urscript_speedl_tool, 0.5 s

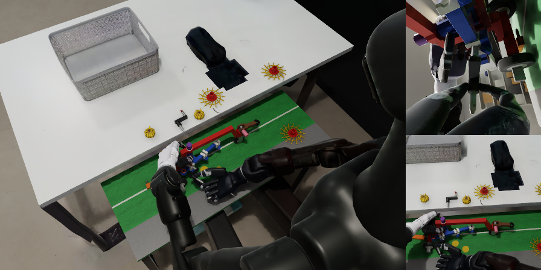R -29 924 435, -97 -22 13, -25 91 -32, 13, tips 1 92 166, -1 128 182, -14 93 121, -32 100 124, -51 106 119. L -45 912 518, 64 70 32, -45 0 89, 20, tips -4 102 162, -4 146 168, 12 111 112, 28 109 113, 48 110 110. Camera 882, 0 84 55, 100 0 0

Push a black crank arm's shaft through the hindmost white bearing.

speedl(in_tool([0.015, -0.002, 0.028, 0.00, 0.00, 0.00]), a=5) # right
rq_move(255) # right
set_thumb([0.000, 0.000, 0.000]) # right
set_index([0.000, 0.000, 0.000]) # right
set_middle([0.000, 0.000, 0.000]) # right
set_ring([0.000, 0.000, 0.000]) # right
set_little([0.000, 0.000, 0.000]) # right
speedl(in_tool([0.001, 0.000, -0.001, 0.00, 0.00, 0.00]), a=5) # left
rq_move(255) # left
set_thumb([0.000, 0.000, 0.000]) # left
set_index([0.000, 0.000, 0.000]) # left
set_middle([0.000, 0.000, 0.000]) # left
set_ring([0.000, 0.000, 0.000]) # left
set_little([0.000, 0.000, 0.000]) # left
